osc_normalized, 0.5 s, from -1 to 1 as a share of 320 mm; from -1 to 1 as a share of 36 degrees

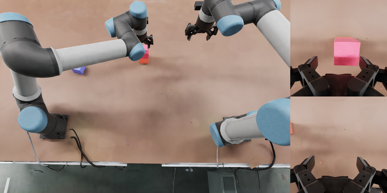R 411 -265 287, 0 0 -100, 2 -100 0, 85. L 450 32 150, 0 1 -100, 2 -100 -1, 85. Camera -158 -18 1060, 32 2 -95, 2 -100 -1

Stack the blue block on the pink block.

[0.000, 0.000, 0.000, 0.000, 0.000, 0.000, -0.99, 0.006, 0.029, -0.002, 0.000, 0.000, -0.006, -1.00]
